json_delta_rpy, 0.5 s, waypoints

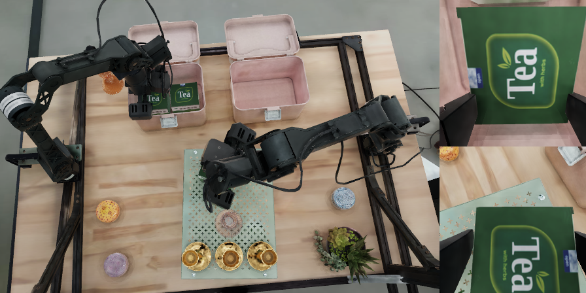R -68 23 222, 24 52 -82, 90 -43 -1, 79. L 185 214 80, -1 3 -100, -100 1 1, 66. Camera -258 20 1020, 28 -1 -96, -9 -100 -1

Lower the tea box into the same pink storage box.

{"right": {"position": {"x": -0.2, "y": -0.1, "z": 0.7}, "rotation": {"roll": 0.1, "pitch": 0.1, "yaw": 0.0}, "grip": 0.71}, "left": {"position": {"x": 0.0, "y": 0.4, "z": -2.3}, "rotation": {"roll": 0.3, "pitch": 0.1, "yaw": 0.0}, "grip": 1.00}}
